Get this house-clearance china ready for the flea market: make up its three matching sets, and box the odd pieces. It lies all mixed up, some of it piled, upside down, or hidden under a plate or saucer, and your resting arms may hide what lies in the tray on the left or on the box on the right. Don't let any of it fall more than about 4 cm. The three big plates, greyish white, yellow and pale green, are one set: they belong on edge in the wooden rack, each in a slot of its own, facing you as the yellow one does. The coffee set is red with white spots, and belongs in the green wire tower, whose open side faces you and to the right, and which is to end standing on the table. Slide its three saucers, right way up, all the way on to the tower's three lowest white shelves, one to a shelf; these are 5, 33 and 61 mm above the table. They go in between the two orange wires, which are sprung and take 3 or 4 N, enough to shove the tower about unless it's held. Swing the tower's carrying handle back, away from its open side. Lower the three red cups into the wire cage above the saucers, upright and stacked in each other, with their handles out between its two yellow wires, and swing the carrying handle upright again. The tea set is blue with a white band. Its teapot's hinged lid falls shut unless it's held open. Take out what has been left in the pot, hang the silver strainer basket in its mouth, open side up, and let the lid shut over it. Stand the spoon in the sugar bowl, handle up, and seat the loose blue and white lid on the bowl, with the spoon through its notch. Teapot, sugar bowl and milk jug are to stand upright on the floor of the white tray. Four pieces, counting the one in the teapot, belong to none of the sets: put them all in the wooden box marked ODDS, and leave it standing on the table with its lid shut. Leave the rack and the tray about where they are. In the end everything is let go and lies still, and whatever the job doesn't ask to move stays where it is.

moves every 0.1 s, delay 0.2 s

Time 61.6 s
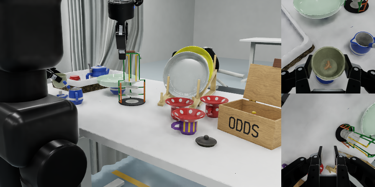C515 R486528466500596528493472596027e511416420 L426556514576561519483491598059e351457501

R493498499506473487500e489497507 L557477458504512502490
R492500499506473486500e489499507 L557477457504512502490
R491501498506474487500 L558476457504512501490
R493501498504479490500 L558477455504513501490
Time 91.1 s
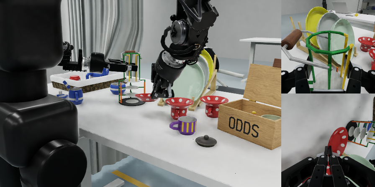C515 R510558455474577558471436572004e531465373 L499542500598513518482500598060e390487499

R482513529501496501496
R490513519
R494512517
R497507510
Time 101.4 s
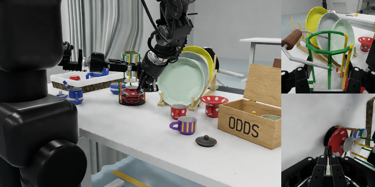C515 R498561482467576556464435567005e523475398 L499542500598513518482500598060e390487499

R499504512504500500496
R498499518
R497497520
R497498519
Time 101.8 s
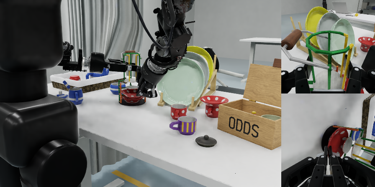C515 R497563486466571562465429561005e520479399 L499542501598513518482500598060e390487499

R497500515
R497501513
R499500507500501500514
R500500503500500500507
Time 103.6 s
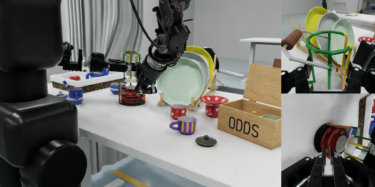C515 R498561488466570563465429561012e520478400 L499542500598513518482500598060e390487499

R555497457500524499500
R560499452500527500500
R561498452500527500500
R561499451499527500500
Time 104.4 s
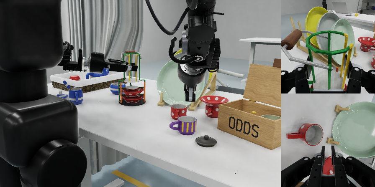C515 R541557458511569572510427568016e528471367 L499542500598513518482500598060e390487499

R524499479500511499500
R513501493500505500500
R509502503
R504501505
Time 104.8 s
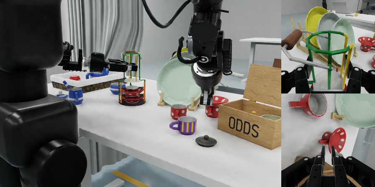C515 R553557448525569568523427565016e527469361 L499542500598513518482500598060e390487499

R501499503
hold
hold
R504505506
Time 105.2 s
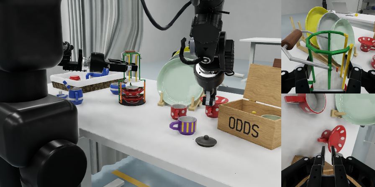C515 R555558449526569568523427565016e527470363 L499542500598513518482500598060e390487499

R506511512
R505513516
R504513516
R502508509500500500483
R500503504500500500483
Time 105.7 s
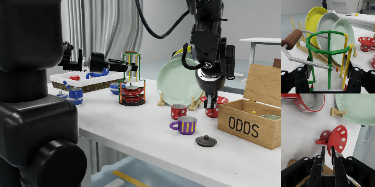C515 R557561453526569568523427565016e526473367 L499542500598513518482500598060e390487499

R499500500500500500492
hold
hold
hold
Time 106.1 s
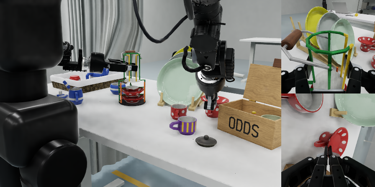C515 R557563455526569568523427564004e526475369 L499542500598513518482500598060e390487499

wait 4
R501495499
R501489499
R496484499500498500496
R490481499500496500496
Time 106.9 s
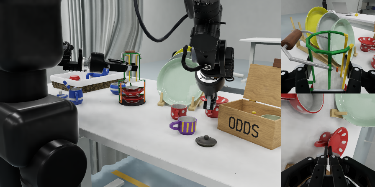C515 R557562455526569568523428565005e526475369 L499542500598513518482500598060e390487499

R474487497499491500496
R460494495498486500496
R444497494498480501496
R435496494497477501496
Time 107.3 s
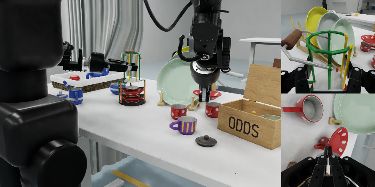C515 R549557453519570569517429568005e528469365 L499542500598513518482500598060e390487499

R434494504497475501496
R438492515497474501496
R445491532498473501496
R448492544498471502496
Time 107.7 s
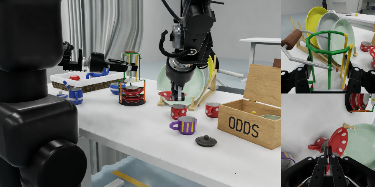C515 R523556452496574567494433574005e529466364 L499542500598513518482500598060e390487499

R460492545499475501496
R469493539499480501496
R480498530499488500496
R488500526500495500496
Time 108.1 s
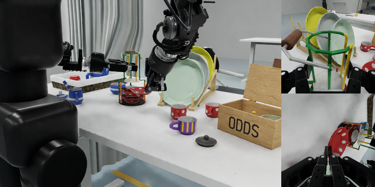C515 R504554464471577557469436570005e530468378 L499542500598513518482500598060e390487499

R493501514
R496499506
R499499502
R499499502
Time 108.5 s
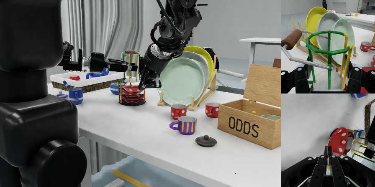C515 R500555472467577554464436568005e529470387 L499542500598513518482500598060e390487499

R499499502
R499498502
R499498502
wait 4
R499500505501500499496
R498500510502500499496
R498499513503500499496
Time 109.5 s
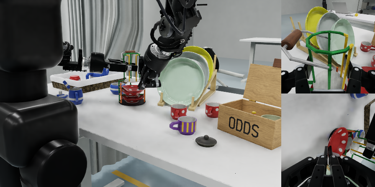C515 R499554472467577555464436568004e529470388 L499542500598513518482500598060e390487499

R499498513
R499497517
R498495521
R496500517504500500496
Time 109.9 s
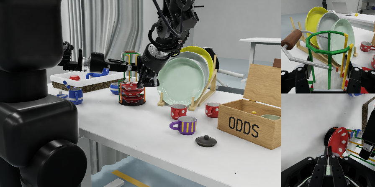C515 R499554476467576556463435566004e528471390 L499542500598513518482500598060e390487499

R496506510508500501496
R497510506508501501496
R498510506508501501496
R498505511504500501496
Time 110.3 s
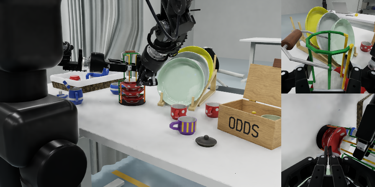C515 R498554483467571562464430561004e526473394 L499542500598513518482500598060e390487499

R499500517
R498498520
R497498519
R497500515
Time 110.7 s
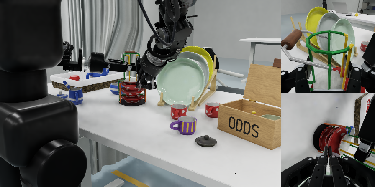C515 R497556488466568565465427558004e523476396 L499542501597513518482500598060e390487499

R498501512
R499501506501500500514
R500500502501500500507
R500500500500500500505
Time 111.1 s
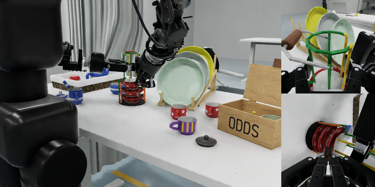C515 R496556493466568565465427558005e520477401 L499542500598513518482500598060e390487499

R499499502
R499499502
R499498501
R499498501
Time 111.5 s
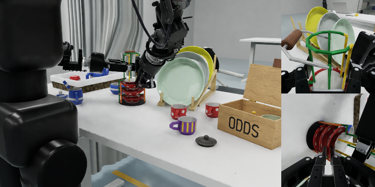C515 R496556493467568565464427558011e520477401 L499542501597513518482500598060e390487499

R499498501
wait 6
R505495489
R511492477
R526496469497499496519
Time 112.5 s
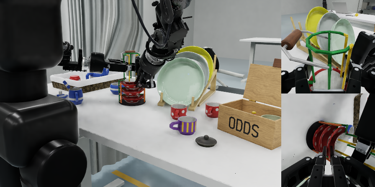C515 R496556493466568565464426558010e521477400 L499542501598513518482500598060e390487499

R536501466493497491519
R547505464489492485512 L500500501500499500526
R556508463486489481500 L500500501500499500526
R565510461484488478500 L500500501500500500523
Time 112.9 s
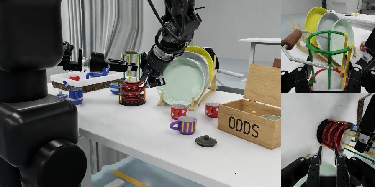C515 R502553484467571562460430559027e526472394 L499542500598513517483500598060e390487499

R566510460484487477500 L500501501500500500507
R566510459484487476500 L489501500
R564510459484487477500 L478501498
R556508463486489480500 L469502497
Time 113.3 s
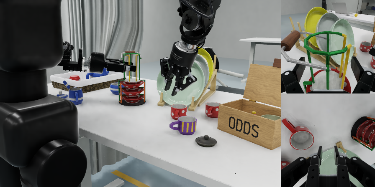C515 R527558466483591538429462559028e530463395 L499542500598513517483500598085e389487500

R549507469488491483500 L466502498
R534506477491493488500 L465500502e467496498
R524505483493495491500 L464499507e466494498
R512506492496498495500 L464497515
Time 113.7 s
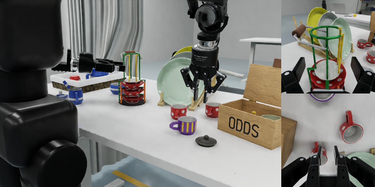C515 R548562453503598519414493551028e530459398 L488541498598512517483500599085e381485500

R507507497 L466495519
R503506498 L473493519
R503504496 L478495515
R503502496 L488498507e488496498
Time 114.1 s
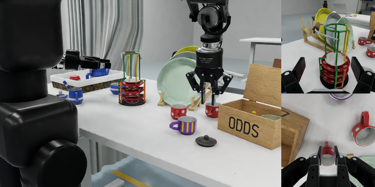C515 R552563451508598516412499548028e529460399 L475539503598513517482500598085e370481501

R503502495 L495500503e492500497
R503502495 L498501500
R503502495
R502502497
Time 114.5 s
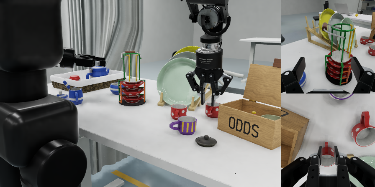C515 R552564451508598516412500548028e529460400 L471538506598513518482500598085e366479501

R502501498
R502500499
hold
hold
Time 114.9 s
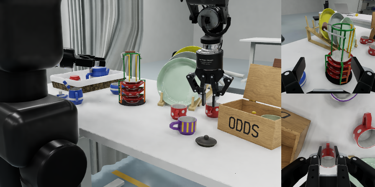C515 R553564450509598515412500548028e529461400 L471538506598513518482500598085e366479500

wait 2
R500509501
R501517502
R499522502
R498521504
R497513503500500501471
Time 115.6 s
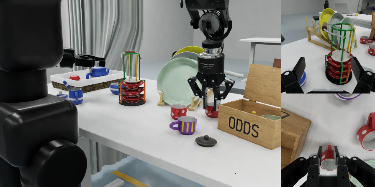C515 R554568450509598515413501549028e527464402 L471538506598513518482500598085e366479500

R497505502500500501471
R499501500500500500482
R499501500500499500492
R498501500500499500492
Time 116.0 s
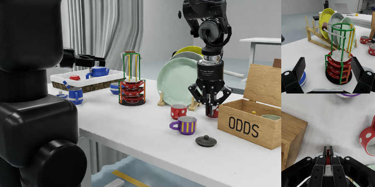C515 R554572451509598515413500549009e524468405 L471538506598513518482500598085e366479500

R499500500500500500492
hold
hold
hold
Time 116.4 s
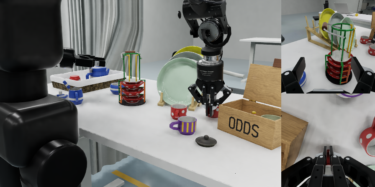C515 R554572451509598515412501548009e524468405 L471538506598513518482500598085e366479500

hold
R501494502
R503488505
R500475507501499500492
R495465508501497500492
R484454513501494500492
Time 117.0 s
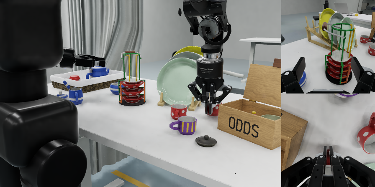C515 R553569452508599515412500548009e525465404 L471538506598513518482500598085e366479500

R477447519501491499492
R470443524501489499492
R471443524501489499492
R469444524501489499492e499459509
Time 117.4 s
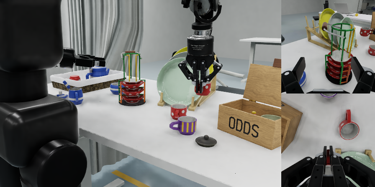C515 R544552457506599515408500539009e530452401 L471538506598513518482500598085e366479500

R469445524501489499492e495457512
R468450526501488498492
R463456528501487499492
R456467530501485499492
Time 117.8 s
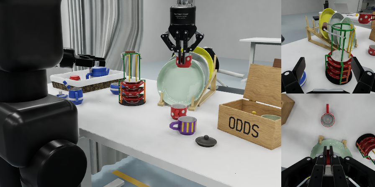C515 R531531465504599516403500525009e530438404 L471538506598513518482500598085e366479500

R452475533501484499492e476478532
R446487534500483500492e470483538
R447493537501482499492
R453498531500484499492
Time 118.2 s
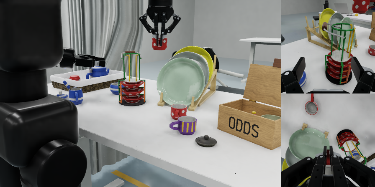C515 R513520476500599517400499505009e523430413 L471538506598513518482500598085e366479500

R459500526500487499492
R475507516500492499492e477498520
R485513508500496500492e483498514
R497508503
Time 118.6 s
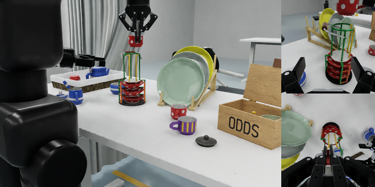C515 R496519487497599517401500485009e513430425 L471538506598513518482500598085e366479500

R498502502
hold
hold
hold
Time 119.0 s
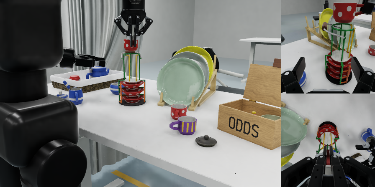C515 R493522488497599517401500483009e510430428 L471538506598513518482500598085e366479500

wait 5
R501504500500501499492
R502507499499501498492
R501514498
R500518499
R499523499e494510506
R498524499e494511506
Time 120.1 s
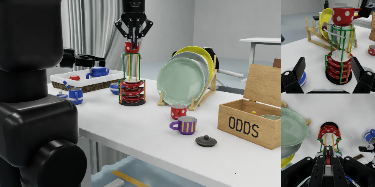C515 R494525489499599517401502484009e509431429 L471538506598513518482500598085e366479500

R499527497
R498528498
R499529498
R498533494
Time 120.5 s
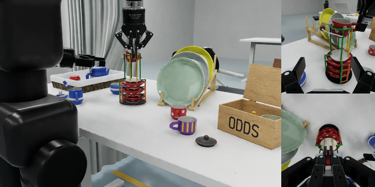C515 R494534489499599517401502484009e507436431 L471538506598513518482500598085e366479500

R500500500500500500491
R500500500
R497500496
R498497498
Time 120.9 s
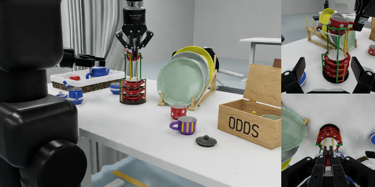C515 R494534491500598519401503484009e507436431 L471538506598513518482500598085e366479500

hold
hold
R500499499500500500508
hold
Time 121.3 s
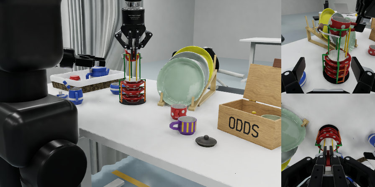C515 R494534490500598518401502484009e507436431 L471538506598513518482500598085e366479500

hold
hold
hold
R500499501504500501500
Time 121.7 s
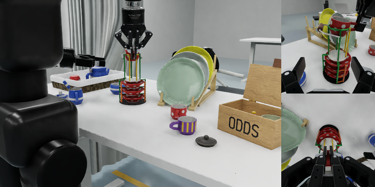C515 R494533490500598518401503484009e508436430 L471538506598513518482500598085e366479500

R501498502509500502500
R502499501511500502500
R502500499510500501500
R501501498510500501500
R501501499510500502500e519507483
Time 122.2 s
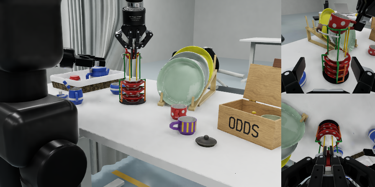C515 R494533491498596529401502484009e511434427 L471538506598513518482500598085e366479500

R501501498510500502500e519509483
R501502498510501502500
R500502498510500502500
R499502498509500502500
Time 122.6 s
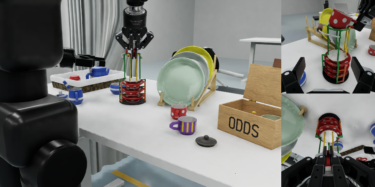C515 R494533491496589544401503484009e518436421 L471538506598513518482500598085e366479500

R501502497505501501500
R501502497
R501501499
R500502499
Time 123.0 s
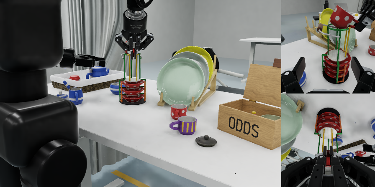C515 R493533491494584554401503485009e522438417 L471538506598513518482500598085e366479500

hold
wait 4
R501490497499500500490
R502480495
R505480484
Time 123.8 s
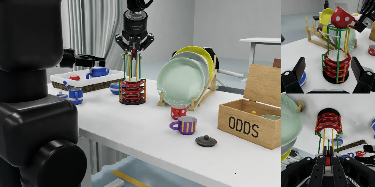C515 R493533491494585553401503485009e522438416 L471538506598513518482500598085e366479500

R507488470
R508500461499498499492
R509506462498496499492
R506518468492490496492
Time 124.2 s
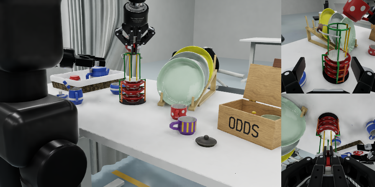C515 R494528484494585553401503484009e525433411 L471538506598513518482500598085e366479500

R504529474486485494492
R502535479483480492492
R502538481482477491492
R501540481482476491492
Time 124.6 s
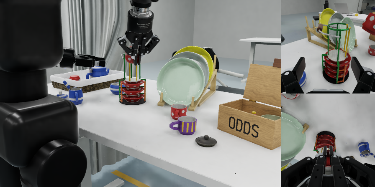C515 R497535470492590542405505470009e527432408 L471538506598513518482500598085e366479500

R500541480481477491492
R499538482483480492492
R498533486486483494492e481528521
R498530491492489496492e489530510
